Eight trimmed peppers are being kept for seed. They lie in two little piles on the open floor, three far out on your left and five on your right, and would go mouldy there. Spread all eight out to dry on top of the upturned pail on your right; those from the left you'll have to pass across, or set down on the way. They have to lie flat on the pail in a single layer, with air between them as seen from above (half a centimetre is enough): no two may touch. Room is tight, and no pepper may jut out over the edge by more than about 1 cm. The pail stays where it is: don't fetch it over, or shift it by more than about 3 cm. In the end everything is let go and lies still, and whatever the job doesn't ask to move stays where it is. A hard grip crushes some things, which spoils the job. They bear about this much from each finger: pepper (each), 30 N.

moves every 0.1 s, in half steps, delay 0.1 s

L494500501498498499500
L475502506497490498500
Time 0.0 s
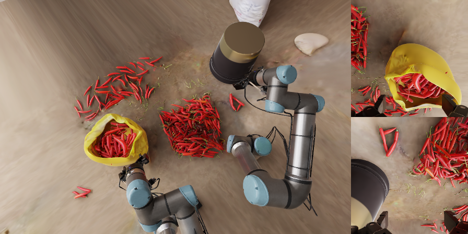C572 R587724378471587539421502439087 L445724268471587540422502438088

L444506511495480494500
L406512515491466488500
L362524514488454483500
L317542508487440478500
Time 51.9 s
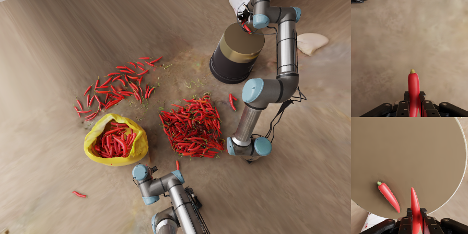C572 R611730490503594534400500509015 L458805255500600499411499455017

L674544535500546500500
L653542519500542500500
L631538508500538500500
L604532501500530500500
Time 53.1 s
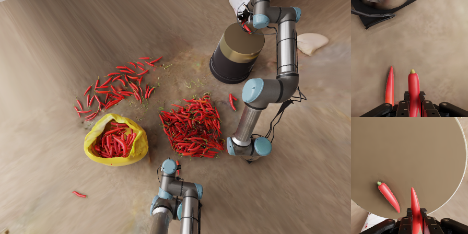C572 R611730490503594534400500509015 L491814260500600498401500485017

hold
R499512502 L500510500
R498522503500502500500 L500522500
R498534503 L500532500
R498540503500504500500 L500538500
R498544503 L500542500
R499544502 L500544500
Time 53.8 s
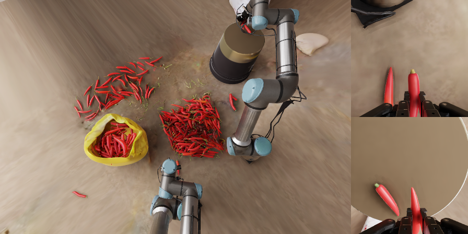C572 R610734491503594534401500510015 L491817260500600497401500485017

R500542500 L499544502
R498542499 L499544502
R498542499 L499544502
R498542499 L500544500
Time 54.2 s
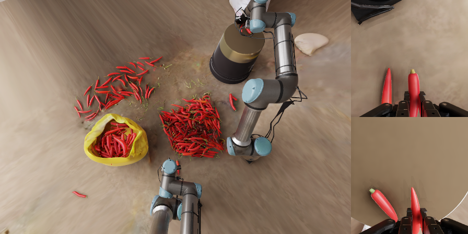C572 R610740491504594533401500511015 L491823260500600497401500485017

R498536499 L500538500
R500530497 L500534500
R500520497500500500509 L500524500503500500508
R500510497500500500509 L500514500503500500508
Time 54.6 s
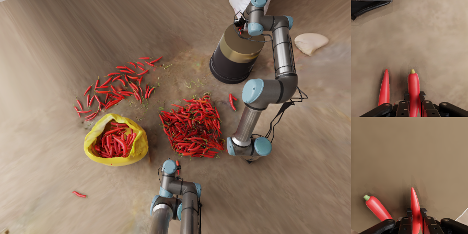C572 R610745491504594533401500511015 L491828260500600497401500485017

R501504498500500500509 L500508500503500500508
R500498500502500501508 L499504502500500500508
L500502503
hold
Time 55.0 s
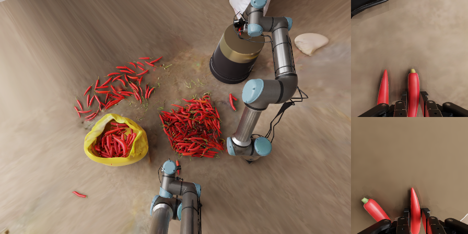C572 R610747491504594533401500511024 L491829259500600498401500485025

R501496498
hold
hold
hold
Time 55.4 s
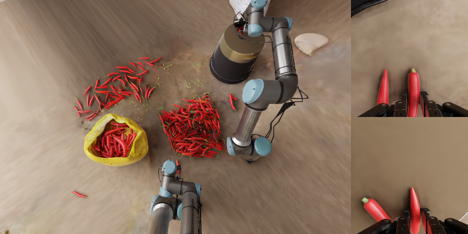C572 R610746491503594534401500511024 L491829260500600498401500485025

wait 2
R499492502 L500490497
R499482502 L500480497
R499472502 L500470497
R500466500 L498464499
R500464500 L500460500
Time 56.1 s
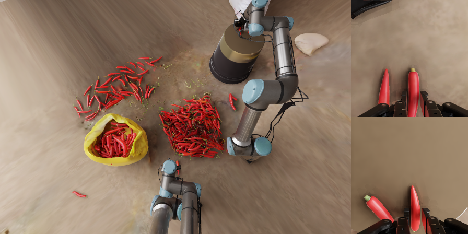C572 R610744491503594534401499511024 L491827260500600498401500485025

R499464502 L500460500
R499464502498500499514 L500458500500500500507
R499462502498500499514 L500458500500500500507
R499462502498500499514 L498458499500500500507
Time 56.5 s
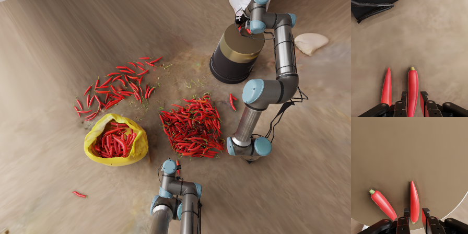C572 R610739491503594534401499511024 L491822260500600498401500485025

R499462502498500499513 L500458497500500500507
R497474500 L500468497
R497484500 L500480497
R499492502 L500488500
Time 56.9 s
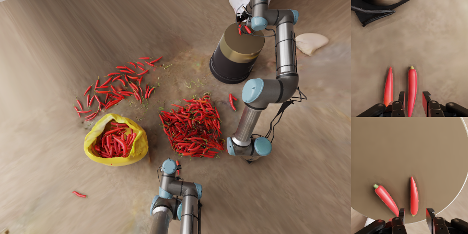C572 R610734491504594534401500511037 L491818260500600498401500485032

R499498502 L500494500
hold
hold
R500504500
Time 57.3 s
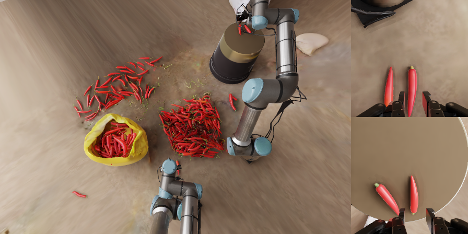C572 R610733491504594534401500511037 L491816260500600498401500485032

hold
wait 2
L494498501
L479490502500494500500
L454480505502488501500
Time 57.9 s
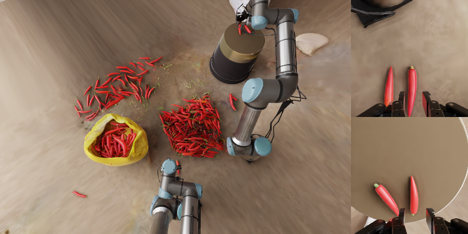C572 R610734491504594533401500511037 L490816260500600498401500485032

L424466505502482501500
L390452503502474501500
L358440493500468500500
L328432479500464500500
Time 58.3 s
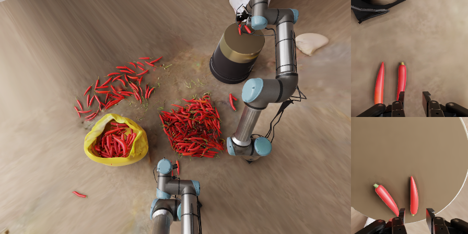C572 R610734491504594533401500511037 L483813260500600499402500478032

L304426458500460500500
L286422435500458500500
L278422409500456500500
L282424384500456500500
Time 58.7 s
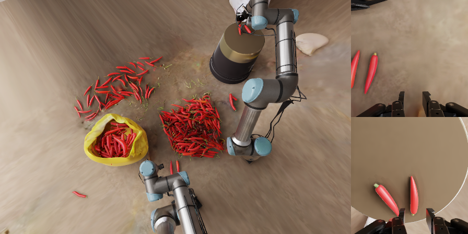C572 R610734491504594534401500511037 L460804257500600499407500463032

L336444402500466500500
L345448389499468502500
L361452381499470502500
L371454376499472502500
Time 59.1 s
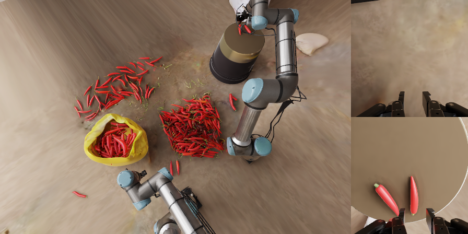C572 R610734491504594534401500511037 L438796245500600499414500448032

L389460382500476500500
L415470404500482500500
L445480434500488500500
L468490459500492500500
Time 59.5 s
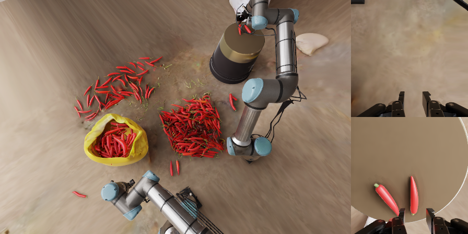C572 R610734491504594534401500511037 L424791231500600499420499440032

L484496478
L493498490
L496500495
hold
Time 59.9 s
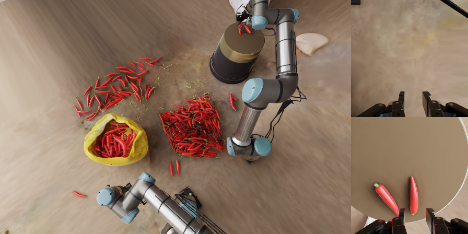C572 R610734491504594534401500511037 L421790228500600499422499438032

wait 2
L490498503
L466492509500496500500
L426486519500490500500
L378482529500482500500
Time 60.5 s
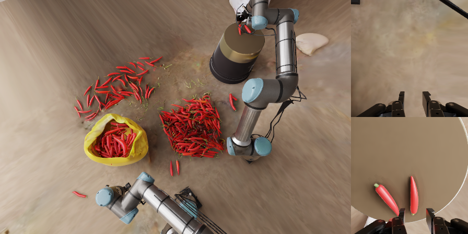C572 R610733491504594534401500511037 L420790228500600499422499437032

L326482535500474500500
L280492533502468501500
L241510526502464501500
L291514516502472501500
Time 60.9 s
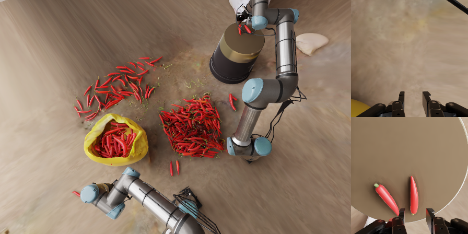C572 R610734491504594534401500511037 L401787232500600499429499430032

L272534504502468501500
L258556489500466500500
L239580472500464500500
L290572473500470500500
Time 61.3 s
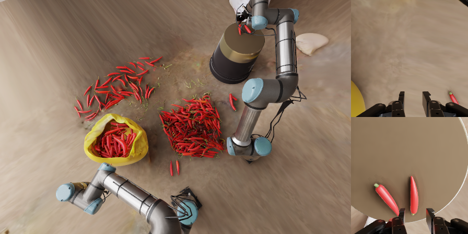C572 R610734491504594534401500511037 L373791233500600499439499421032

L294588458500470500500
L307600448502472501500
L315606440502472501500
L338604439502474501500
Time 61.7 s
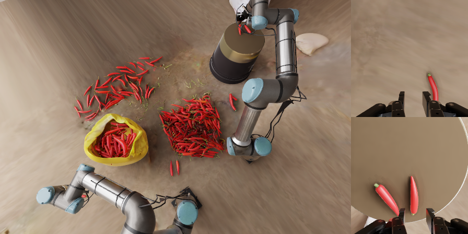C572 R610733491504594534401500511037 L346801228500600499449499414032

L376584449500480500500
L419558465500486500500
L453536480500492500500
L478518489
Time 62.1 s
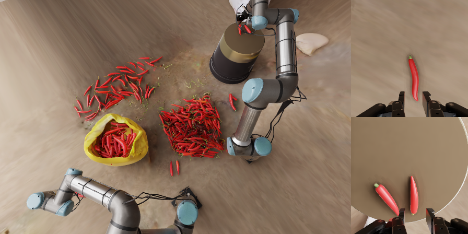C572 R610733491504594534401500511037 L330811222500600500457500410032

L491510496
L496504499
hold
hold
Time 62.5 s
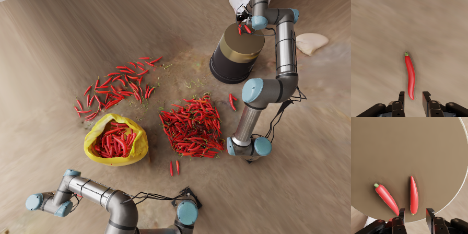C572 R610734491504594534401500511037 L328813221500600500458500409032

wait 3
R500498493
R500494473
R503490442500498500500
R505482404
R507484363502494501500
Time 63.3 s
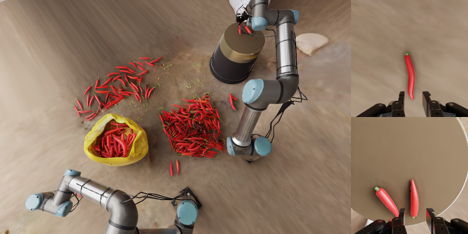C572 R610734488504594533401500511037 L328813221500600500459500409032

R508490329502494501500
R507502300502492501500
R504518281500492500500
R501534271501492498500
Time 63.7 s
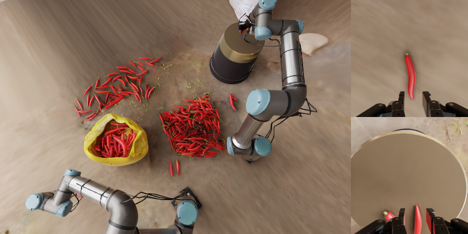C572 R611733470503594533400500508037 L328813221500600500459500409032

R499548274501492498500
R498554292501494498500
R497554320
R498546366
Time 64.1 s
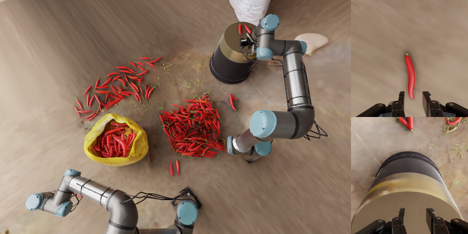C572 R611738443502594534400500505037 L328813221500600500459500409032

R499532412
R498518449
R499508474
R500502487
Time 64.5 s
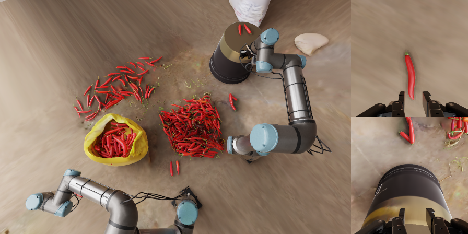C572 R611742430502594534400501504037 L328813221500600500459500409032

R499498494
R500498497
hold
hold
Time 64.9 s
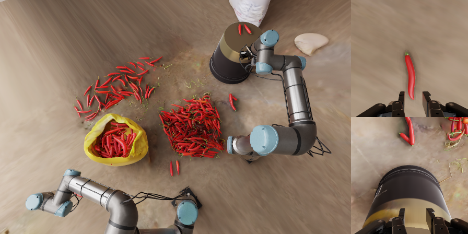C572 R611743429502594534400501504037 L328813221500600500459500409032

R501508498502498501500
R501536496
R501578486500496500500
R502626474
R501672456500494500500
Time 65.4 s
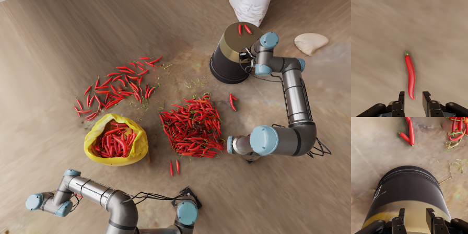C572 R611747428501594534400500503037 L328813221500600500459500409032

R500710433500494500500
R498734409500492500500
R497684420
R496686402500494500500
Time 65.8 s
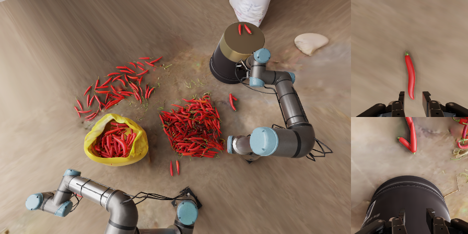C572 R611770422501594534400500501037 L328813221500600500459500409032

R492682387
R490684370500494500500
R489676364
R489650372500494500500
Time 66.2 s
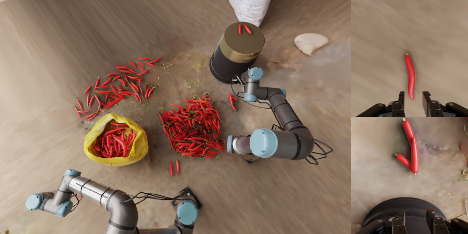C572 R611792409500594534400500499037 L328813221500600500459500409032

R491612398
R494572431
R496540459
R498520479
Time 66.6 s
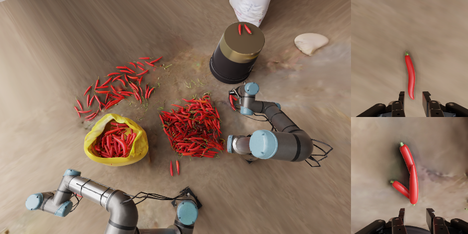C572 R609807396499594535400500497037 L328813221500600500459500409032

R497510490
R498504496
R498502499
hold
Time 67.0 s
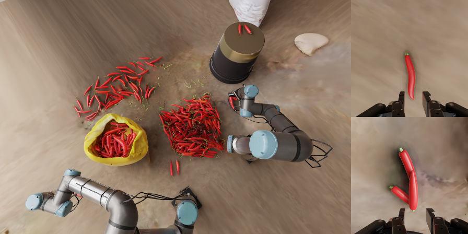C572 R609808394499594535400500496037 L328813221500600500459500409032

hold
R498512499499500492500 L507510498
R496524495500500483500 L512520494
R496532495501502476500 L518528493
R495540494500502470500 L519534492
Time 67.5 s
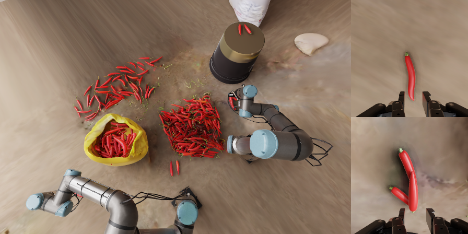C572 R609810394502594534400503496037 L328814221500600500459500409032

R495542494501502468500 L520536490
R495544494501502466500 L520538490
R495544496502502467500 L519540492
R497546498501500468500 L516542492
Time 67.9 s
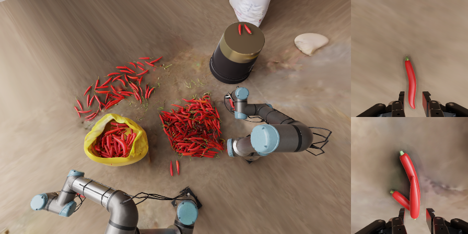C572 R608815393514593534401516497037 L331818220500600500459500409032

R500544503502500477500 L512544494
R504544508501500486500 L509546494
R508542513502500491500 L507548498
R511544516 L504550498
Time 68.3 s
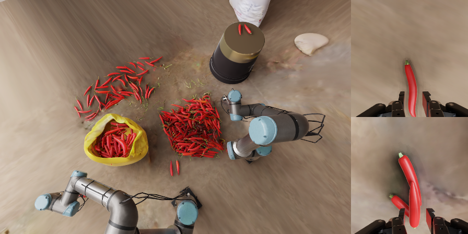C572 R608820393524591535404526497037 L332823219500600500459500409032

R509538514 L504544498
R510534513 L501540498
R508522509498500499485 L501528498501500498485
R506514505498500499485 L501520498501500498485
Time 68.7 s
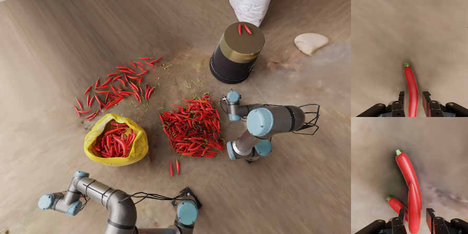C572 R609825395525590535404528497037 L332828219500600500459500409032

R505508504500500500485 L501512498501500498485
R503504502 L503508500
R502500504 L500504500500500500492
L500504500
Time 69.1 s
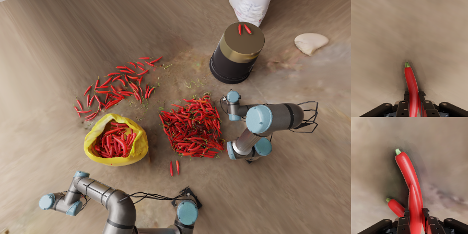C572 R609826395525590535404528497022 L332830219500600500459500409017

hold
hold
hold
hold
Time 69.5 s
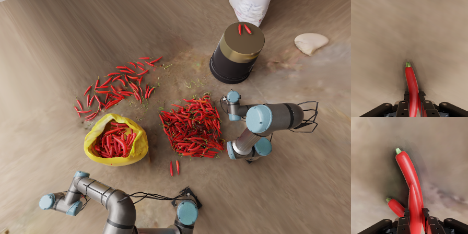C572 R610826395525590535404528497022 L332830219500600500459500409017

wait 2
R500490500 L501490498
R500480500 L503480500
R500470500 L503470500
R500464500 L500462500
R500460500 L499456502
R498460499 L496452502
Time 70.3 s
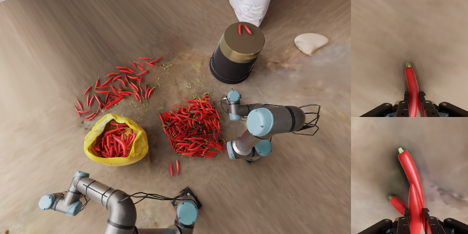C572 R610824395525590535404528497022 L333828219501600500459500409017

R498460496 L496452502
R495460494 L496452502
R493460490 L497452500
R490462487 L497450500
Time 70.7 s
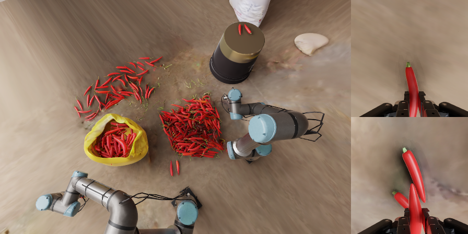C572 R609819395525590535404528497022 L333823219501600500459500409017

R488462483 L497450500
R486464482 L497450500
R489474484 L497460500
R491482488 L497470500
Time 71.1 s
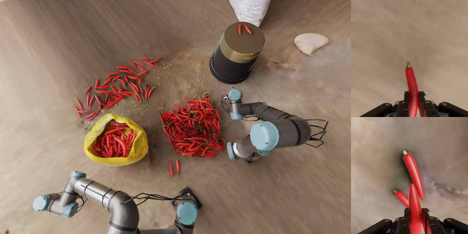C572 R608815393525590535404527497022 L333819219501600500459500409017

R495490494 L497480500
R497494498 L497486500
R498496499 L497490500
L497494500
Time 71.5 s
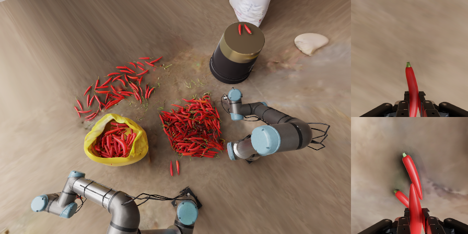C572 R607813392525590535404527497022 L333816219500600500459500409017

hold
hold
hold
hold
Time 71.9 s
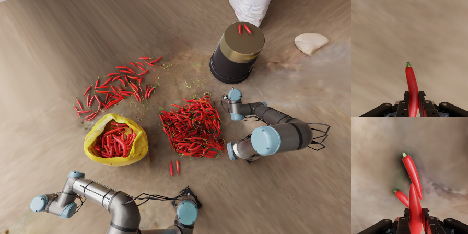C572 R607813392525590535404528497022 L332815219500600500459500409017

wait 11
R498496506
R491482526499504502500
R479458552500506503500
R465428581501510506500
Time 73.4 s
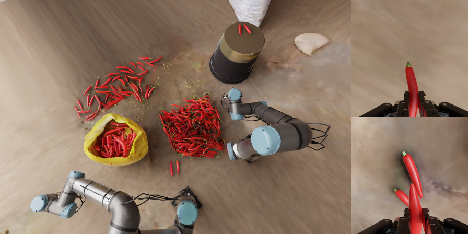C572 R607812393525590535404527498022 L333816219500600500459500409017

R450396607502512507500
R437362625504514508500
R425330634503518510500
R417304631504520511500
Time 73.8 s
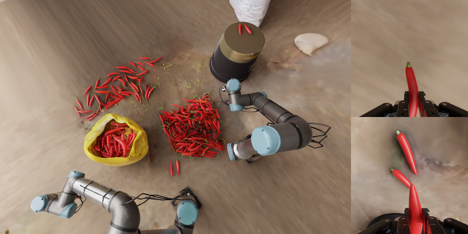C572 R602801405524591535403525502022 L333816219500600500459500409017

R413282620504520511500
R431328586503516510500
R433322570503516510500
R435320554501516508500
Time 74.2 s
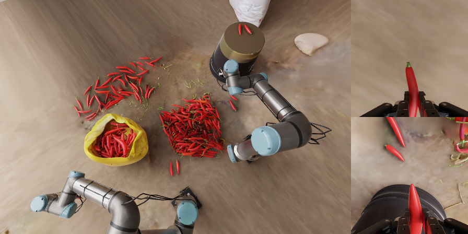C572 R592778420523591534403520511022 L333816219500600500459500409017

R435312544503516510500
R439316532502514507500
R447338520502512507500
R460376510502510504500
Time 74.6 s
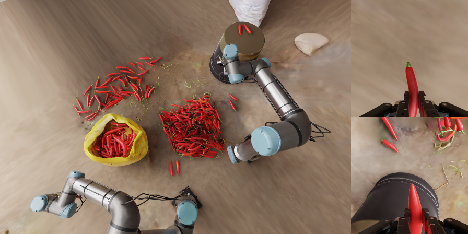C572 R584756426522592534403517517022 L333816219500600500459500409017

R475418504500506503500
R486454499
R493476500
R496490499
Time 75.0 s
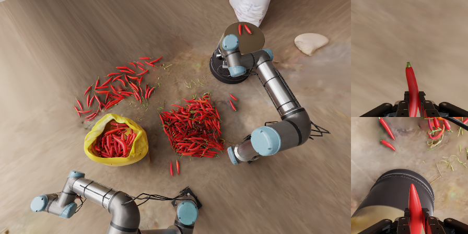C572 R581745427521592534403515520022 L333816219500600500459500409017

R498494499
hold
hold
R500496507502502501500
